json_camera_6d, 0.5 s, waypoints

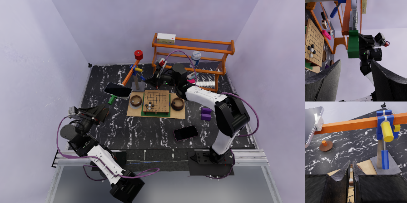R -34 -121 773, -94 -24 23, 33 -72 61, 3. L -247 31 690, 35 -83 44, -2 -48 -88, 48. Camera 845, -4 -51 -86
{"right": {"position": [-0.034, -0.121, 0.773], "rotation": [-0.021, -0.648, -0.761, 0.332, -0.723, 0.606], "gripper": 0.003}, "left": {"position": [-0.247, 0.031, 0.690], "rotation": [-0.937, -0.300, 0.181, -0.017, -0.476, -0.879], "gripper": 0.048}}

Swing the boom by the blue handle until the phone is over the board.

{"right": {"position": [-0.074, -0.114, 0.862], "rotation": [0.095, -0.683, -0.724, 0.295, -0.675, 0.676], "gripper": 0.000}, "left": {"position": [-0.245, 0.034, 0.694], "rotation": [-0.932, -0.298, 0.207, -0.036, -0.491, -0.870], "gripper": 0.048}}
